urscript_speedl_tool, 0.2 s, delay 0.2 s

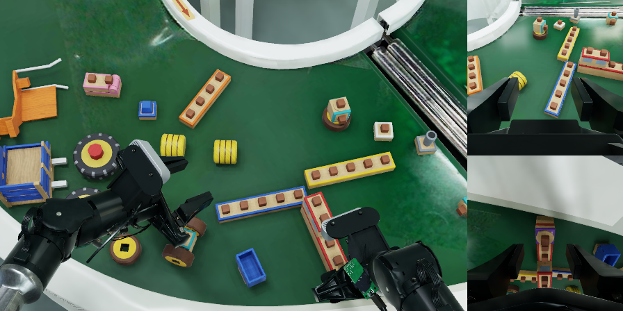R 182 939 246, -9 97 24, -94 0 -35, 58. L -58 853 367, 72 48 50, 57 0 -82, 56. Camera 1019, 0 90 43, 100 0 0

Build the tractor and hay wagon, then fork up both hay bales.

speedl(in_tool([0.024, 0.002, 0.078, 0.01, 0.05, 0.00]), a=5) # right
rq_move(51) # right
speedl(in_tool([0.000, 0.000, 0.000, 0.00, 0.00, 0.00]), a=5) # left
rq_move(59) # left
